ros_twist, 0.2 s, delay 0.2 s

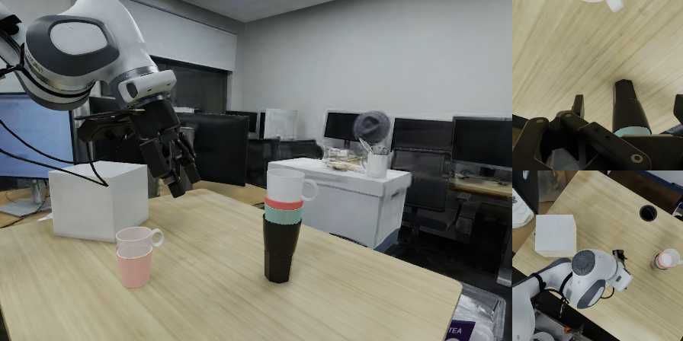R 488 -198 183, 24 -38 -90, 87 49 2, 87. Camera 137 -593 336, 80 56 -21, 58 -81 5

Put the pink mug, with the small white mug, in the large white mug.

twist: {linear: {x: -0.082, y: 0.087, z: -0.056}, angular: {x: 0.35, y: 0.19, z: 0.00}}
gripper: {position: 0.088}
